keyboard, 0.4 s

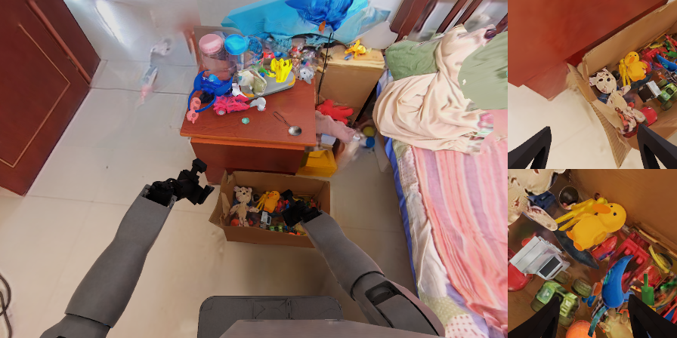R 148 1045 357, -29 85 44, 83 0 55, 56. L -177 815 379, 43 74 51, 77 0 -64, 71. Base. Camera 1244, 0 88 47, 100 0 0

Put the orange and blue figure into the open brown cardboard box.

R> a3 r8 w1 k1 z2
